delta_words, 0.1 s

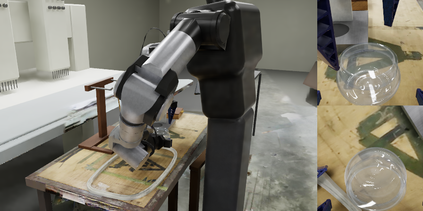R 10 421 1083, 0 100 0, 82 0 58, 89. L -3 464 1041, 33 21 92, 94 0 -34, 96. Camera 497, 0 30 95, 100 0 0

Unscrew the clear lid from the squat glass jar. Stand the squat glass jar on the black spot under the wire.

R right 1 down 6 near 1 tipaway 0 close 1 L right 3 down 5 away 8 tipaway 0 open 1
